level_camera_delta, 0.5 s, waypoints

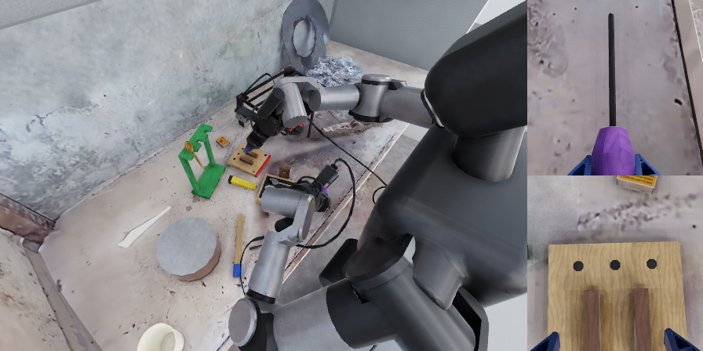R -50 648 589, -44 86 25, 49 0 87, 56. L 201 698 414, 51 69 52, 71 0 -70, 22. Camera 750, 0 82 57, 100 0 0

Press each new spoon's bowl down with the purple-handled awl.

R500500500500500500499 L500491500500500500478
